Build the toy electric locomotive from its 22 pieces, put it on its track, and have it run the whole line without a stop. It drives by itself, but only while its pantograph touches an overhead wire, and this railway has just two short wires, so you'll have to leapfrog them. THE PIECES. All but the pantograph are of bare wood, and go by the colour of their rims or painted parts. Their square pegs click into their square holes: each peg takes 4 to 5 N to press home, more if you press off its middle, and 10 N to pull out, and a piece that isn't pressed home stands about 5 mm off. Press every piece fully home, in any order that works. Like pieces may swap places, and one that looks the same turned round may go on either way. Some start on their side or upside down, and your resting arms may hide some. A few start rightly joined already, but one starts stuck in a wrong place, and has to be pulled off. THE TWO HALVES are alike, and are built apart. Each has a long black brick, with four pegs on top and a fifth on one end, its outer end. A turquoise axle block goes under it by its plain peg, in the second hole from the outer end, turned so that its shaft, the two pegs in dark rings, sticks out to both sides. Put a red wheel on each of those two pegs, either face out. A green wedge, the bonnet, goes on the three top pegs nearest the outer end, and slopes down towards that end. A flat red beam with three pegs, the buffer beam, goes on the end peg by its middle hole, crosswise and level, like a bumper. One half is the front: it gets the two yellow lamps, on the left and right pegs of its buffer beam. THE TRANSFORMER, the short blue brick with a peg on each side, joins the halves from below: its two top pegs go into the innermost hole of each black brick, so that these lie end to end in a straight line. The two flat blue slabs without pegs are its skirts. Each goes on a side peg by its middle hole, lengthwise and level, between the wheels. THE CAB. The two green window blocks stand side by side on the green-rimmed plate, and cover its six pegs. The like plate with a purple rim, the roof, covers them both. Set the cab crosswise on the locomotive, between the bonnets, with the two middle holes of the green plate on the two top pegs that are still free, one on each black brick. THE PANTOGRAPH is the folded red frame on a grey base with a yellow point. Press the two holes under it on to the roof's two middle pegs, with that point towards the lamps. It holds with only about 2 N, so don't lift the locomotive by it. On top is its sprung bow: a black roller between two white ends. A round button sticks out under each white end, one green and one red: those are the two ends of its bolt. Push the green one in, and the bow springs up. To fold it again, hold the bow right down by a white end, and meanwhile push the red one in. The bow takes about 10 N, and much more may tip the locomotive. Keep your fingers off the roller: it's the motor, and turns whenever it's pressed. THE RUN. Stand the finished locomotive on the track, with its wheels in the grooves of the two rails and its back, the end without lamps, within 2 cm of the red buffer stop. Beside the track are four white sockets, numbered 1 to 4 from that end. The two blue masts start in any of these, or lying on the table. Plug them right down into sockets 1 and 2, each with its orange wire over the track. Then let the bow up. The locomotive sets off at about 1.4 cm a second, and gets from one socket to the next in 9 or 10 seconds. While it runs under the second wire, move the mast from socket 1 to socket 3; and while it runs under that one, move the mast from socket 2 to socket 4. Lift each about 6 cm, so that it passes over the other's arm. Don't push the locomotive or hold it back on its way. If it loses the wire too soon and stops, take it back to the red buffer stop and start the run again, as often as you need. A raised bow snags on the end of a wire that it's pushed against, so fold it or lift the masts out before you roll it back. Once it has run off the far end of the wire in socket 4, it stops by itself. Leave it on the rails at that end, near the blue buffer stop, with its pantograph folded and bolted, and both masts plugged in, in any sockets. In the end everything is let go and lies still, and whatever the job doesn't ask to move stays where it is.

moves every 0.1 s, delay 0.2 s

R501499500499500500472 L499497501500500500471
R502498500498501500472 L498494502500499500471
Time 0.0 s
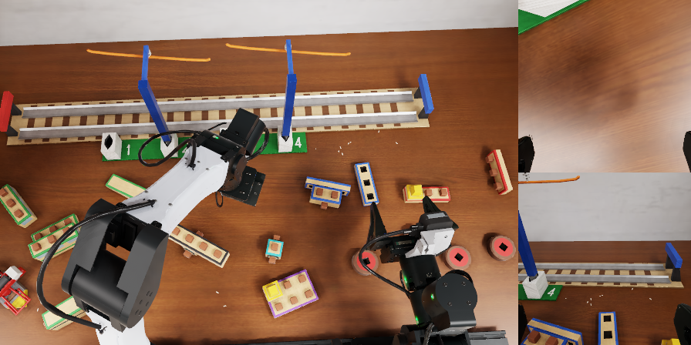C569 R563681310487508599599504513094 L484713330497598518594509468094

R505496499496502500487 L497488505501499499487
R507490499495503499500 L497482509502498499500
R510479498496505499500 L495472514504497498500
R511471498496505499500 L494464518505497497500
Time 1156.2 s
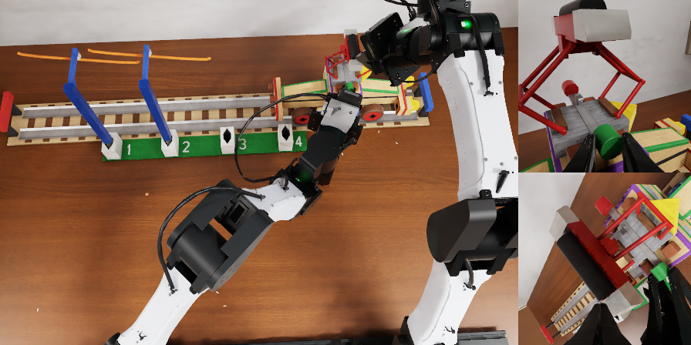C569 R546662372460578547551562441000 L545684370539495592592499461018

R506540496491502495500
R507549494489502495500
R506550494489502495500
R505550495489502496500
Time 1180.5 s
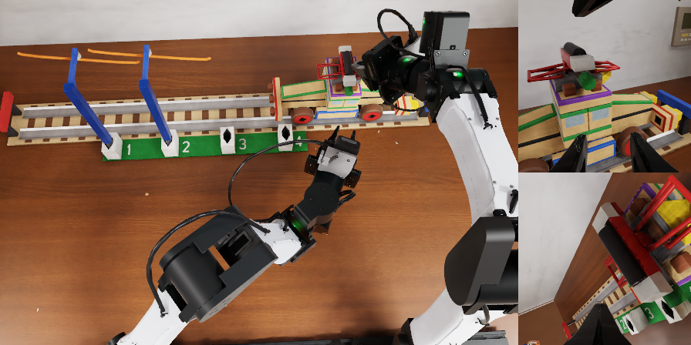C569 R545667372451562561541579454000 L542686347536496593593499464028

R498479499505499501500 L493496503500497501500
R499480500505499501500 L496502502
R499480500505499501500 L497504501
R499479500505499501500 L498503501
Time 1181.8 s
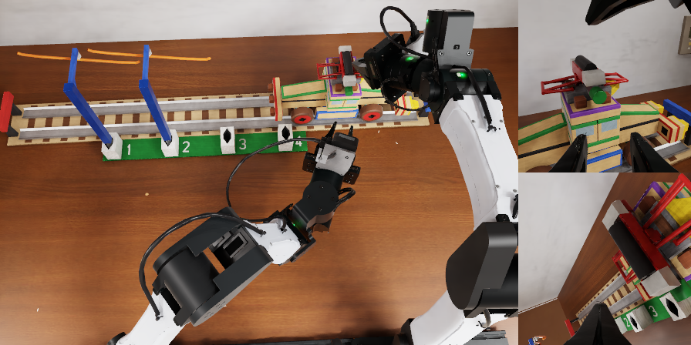C569 R544665371450560562541580456000 L541682348533494594594498467028

R500488502503500500500 L498502502
R500488502503500500500 L499501501
R500488502503500500500
R500488502503500500500
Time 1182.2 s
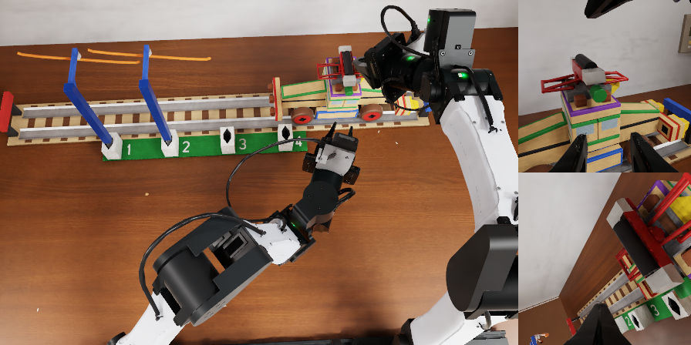C569 R544664371449559562540580456000 L541682348533494594594499467028

R500488502503500500500
R500488502503500500500
R500490502
R500493501
R500497500
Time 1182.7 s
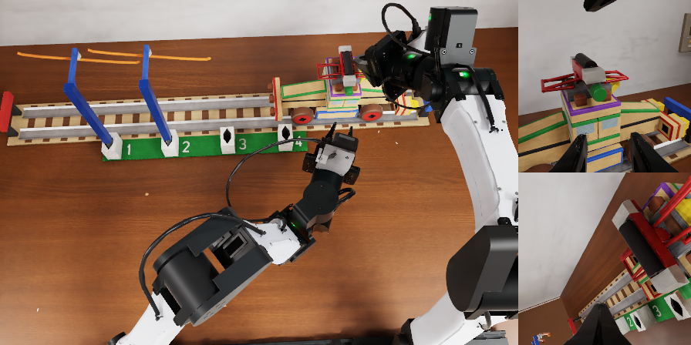C569 R544662372449558563540581458000 L541683348533495594594499467028

hold
hold
R501501501501499499500 L500497501500500500471
R503502502 L501494501500500500471
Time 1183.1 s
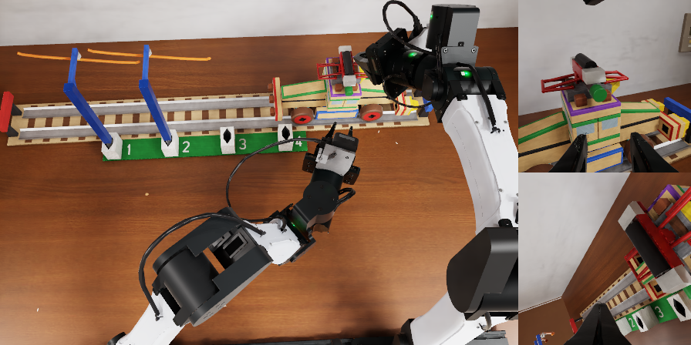C569 R544661372449558564540581458000 L541682348533495594594499467028

R506504504501497497500 L502487502501500499493
R508507505502495495500 L502481503
R510512509503493493500 L503471504
R511521511502491491500 L504462504
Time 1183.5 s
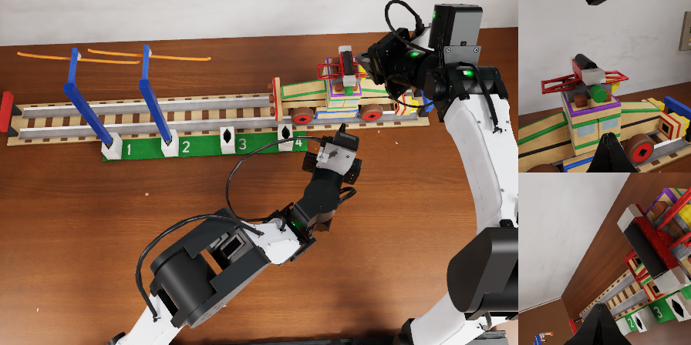C569 R546661372449558564541581459000 L541682348533496594594500467000

R516532514501489489500 L505450505503500496500
R519540516501486487500 L505443505503500496500
R515536513501488489500 L504453504503500496500
R518536513503485488500 L500457505503499496500
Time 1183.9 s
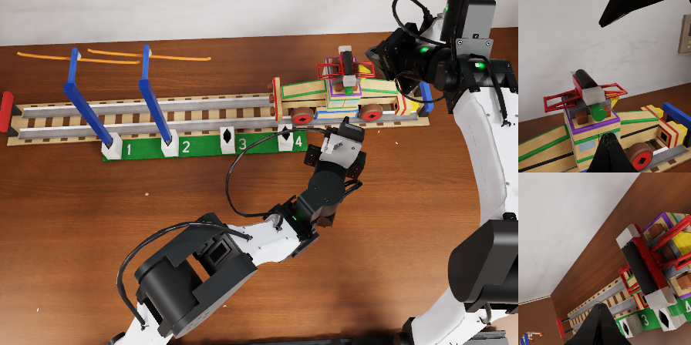C569 R550661374450559563550579466000 L541674348533498594594502467000

R521537514504483487500 L498463506502499497500
R518533513503485489500 L498470506502499497500
R520539512503484489500 L489467513502498497500
R521540511505481489500 L479467522501497499500
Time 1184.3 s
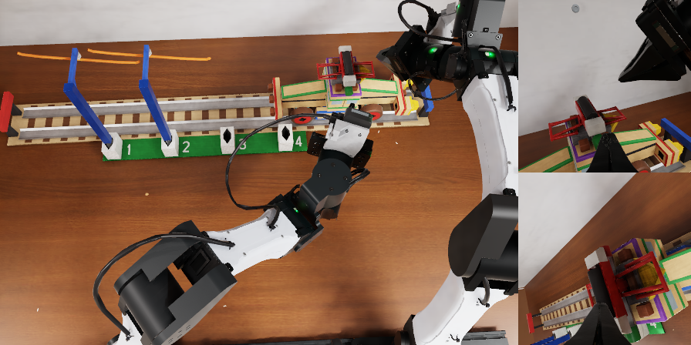C569 R558668378450563559563573475000 L541663348534498594594501467000

R519536510505483491500 L479469522502497499500
R520538508504484491500 L477469523503498499500
R518536507504483492500 L476474523501499500500
R519537507505482492500 L472477527500499502500
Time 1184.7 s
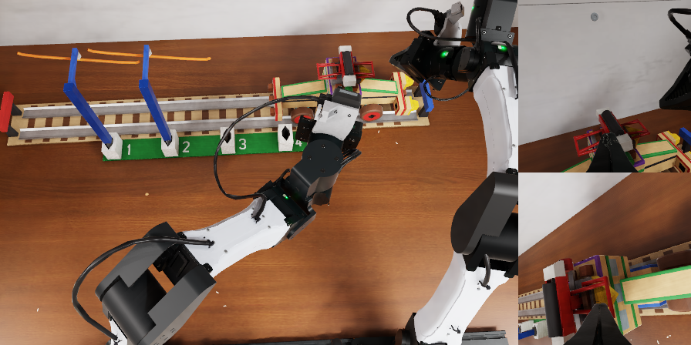C569 R566675380449566556573567487000 L534657353529500596596503471000

R514533506504486494500 L480478521
R513534504503487495500 L480477519502500499500
R513534503503486495500 L478481520501501500500
R517536504504485495500 L470481524500499501500
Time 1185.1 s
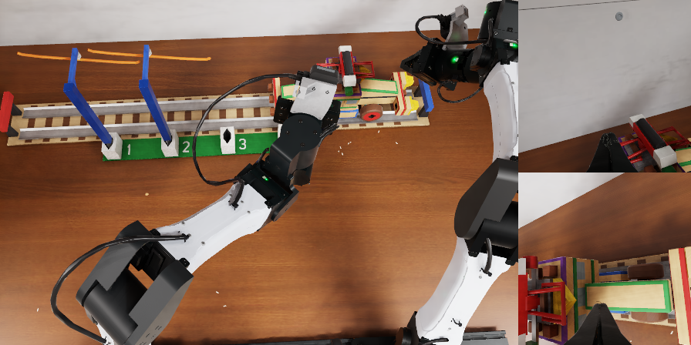C569 R573681382448567552579561500000 L525654360525504597597506475000

R514534503503488496500 L477480520
R512533502503489497500 L478480517502500500500
R509531501503489498500 L475482517501501500500
R510532501503488498500 L467484521500499501500
